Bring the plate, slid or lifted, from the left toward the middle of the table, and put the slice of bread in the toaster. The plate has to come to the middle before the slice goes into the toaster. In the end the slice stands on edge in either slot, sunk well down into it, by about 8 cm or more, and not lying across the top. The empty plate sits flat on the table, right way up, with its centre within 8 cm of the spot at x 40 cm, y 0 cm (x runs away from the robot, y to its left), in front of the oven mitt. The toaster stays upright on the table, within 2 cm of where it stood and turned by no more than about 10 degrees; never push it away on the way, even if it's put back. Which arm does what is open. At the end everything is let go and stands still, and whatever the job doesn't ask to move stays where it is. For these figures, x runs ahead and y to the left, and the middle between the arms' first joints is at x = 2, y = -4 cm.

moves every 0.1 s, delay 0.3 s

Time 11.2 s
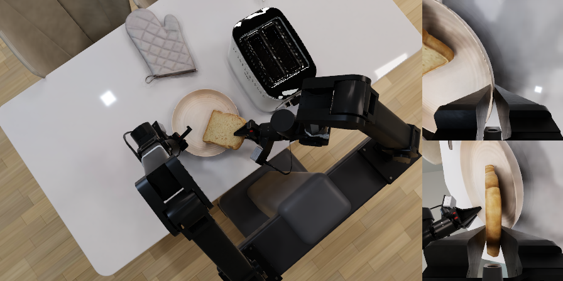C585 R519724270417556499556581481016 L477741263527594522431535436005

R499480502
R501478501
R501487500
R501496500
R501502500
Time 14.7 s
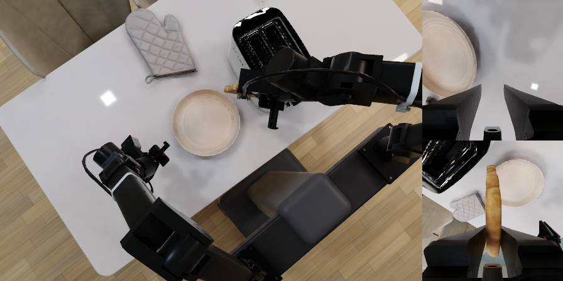C585 R527665292458588521479514403016 L464718249526594523431535436031

R512498527493521497490
R512499528493522497490
R512501527494522497490
R511502527495522498490
R512503527495522497490
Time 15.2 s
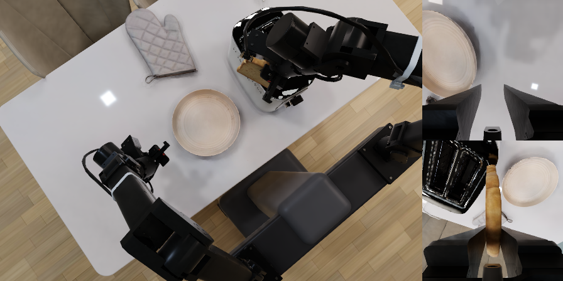C585 R532664303469592523452505413016 L464717249526594523431535436031

R512503527496521497490
R509502519498514498490
R508502516499512498490
R506501516499512498490
R507502517499513498490
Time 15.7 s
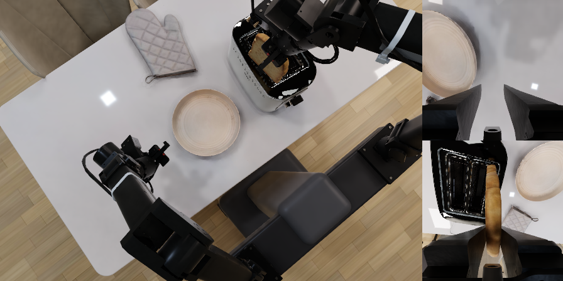C585 R537666315481596522425500434016 L464717249526594523431535436031

R506501513499509498490
R506500511500506498490
R505500511501504499490
R505501511501503499490
R504501511
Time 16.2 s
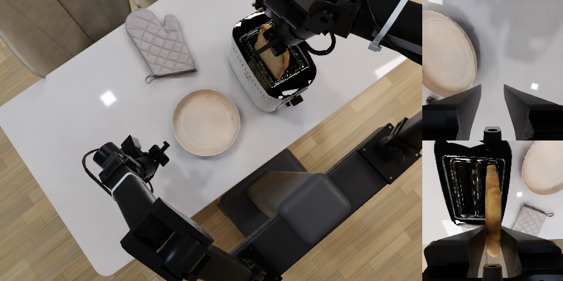C585 R539668320486597521416499446016 L464717249526594523431535436031

R503500511501502499490
R502499510
R502499507
R501499504
R501499503
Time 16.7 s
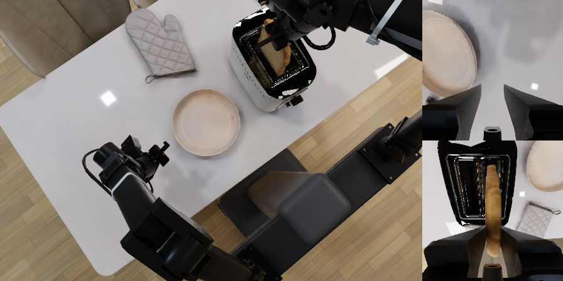C585 R540669324487597522414500450016 L464717249526594523431535436031

R501498503
R501498503
R501498503
R501499502
R501499502
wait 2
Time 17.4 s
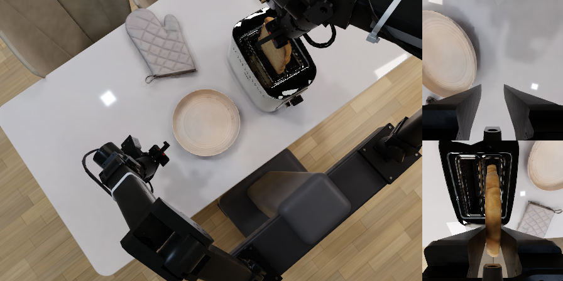C585 R541668324487597522414500449016 L464717249526594523431535436031

hold
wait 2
R497504502
R494509504
R494514503
R496516502
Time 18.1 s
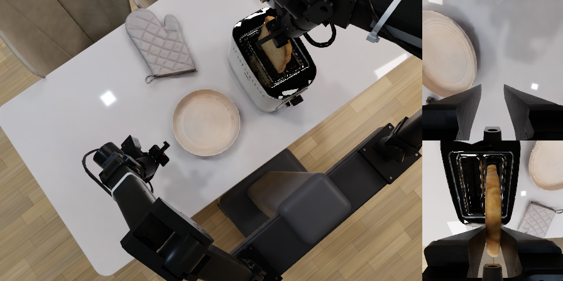C585 R541669325488597522414501449016 L464717249526594523431535436031

R498523501
R499529501
R499534501
R498534501
R498526501
